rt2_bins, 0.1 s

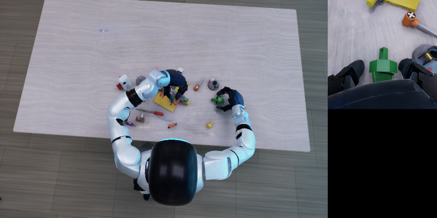R 312 -243 28, 4 71 -70, 100 -6 0, 55, tips -21 57 129, -20 121 127, -51 51 53. L 265 -8 212, -54 3 -84, 40 -87 -29, 12, tips 1 73 124, 2 91 129, 43 43 56. Camera 31 27 996, 23 1 -97, 3 -100 0

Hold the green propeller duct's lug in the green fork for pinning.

0 128 127 129 128 128 128 92 128 128 128 128 128 128 128 128 128 128 128 128 128 128 128 255 128 128 128 128 128 128 128 128 128
